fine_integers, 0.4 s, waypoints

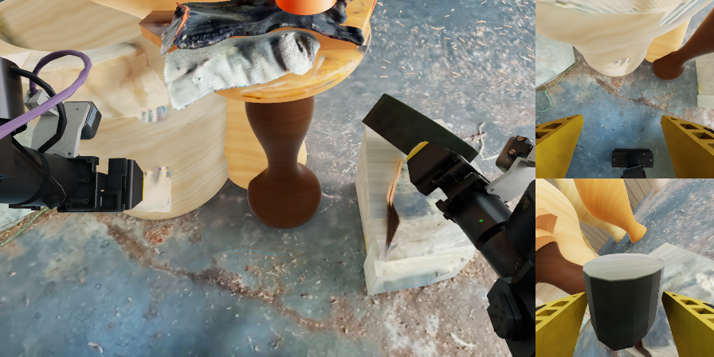R 349 -191 281, 95 26 -19, 5 -70 -71, 90. L 280 279 322, 49 0 -87, 1 -100 0, 93. Camera 12 8 721, 58 8 -81, 5 -100 -7
34927,-19123,28083,-19509,5357,-14286,9038,27981,27869,32226,30362,133,7962,9300

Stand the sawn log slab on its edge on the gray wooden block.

35061,-19842,27514,-18121,8150,-10426,5113,27977,27866,32233,30361,133,7963,9300
